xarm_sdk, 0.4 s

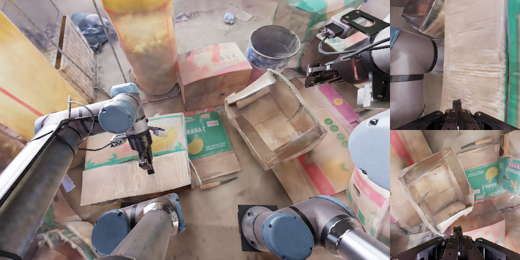R 376 -294 609, 45 5 -89, 1 100 6, 0. L 190 181 331, -62 -14 -77, 75 17 -64, 0. Camera 75 0 941, 43 2 -90, 2 -100 -2
right.set_servo_cartesian([375.9, -293.5, 609.5, 175.9, 26.6, 177.7])
right.set_gripper_position(5)
left.set_servo_cartesian([190.1, 181.2, 331.1, -140.2, 0.3, 102.7])
left.set_gripper_position(2)

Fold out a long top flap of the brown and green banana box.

right.set_servo_cartesian([398.5, -171.0, 547.3, 152.5, 5.5, 168.8])
right.set_gripper_position(1)
left.set_servo_cartesian([270.1, 213.2, 379.7, -144.2, -13.2, 123.7])
left.set_gripper_position(399)
